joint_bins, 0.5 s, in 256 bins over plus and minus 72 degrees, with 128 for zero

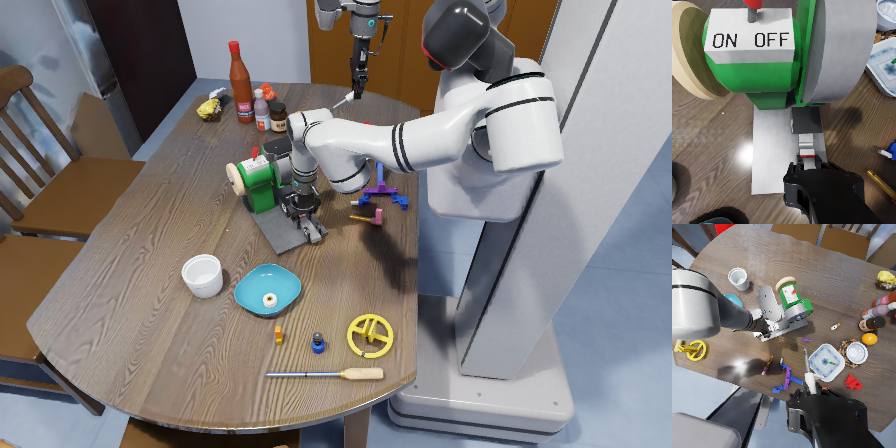R joints 73 53 -110 -112 -71 -107 241, 249 -190 322, 8 -2 -100, 32 -95 4, 16. L joints -76 -113 138 52 113 62 -191, 365 -35 43, 13 -18 -97, -79 -61 1, 26. Camera 158 725 807, 11 -70 -71, -99 -15 -1

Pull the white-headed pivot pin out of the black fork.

128 128 128 128 128 128 128 0 127 128 128 126 128 129 124 83
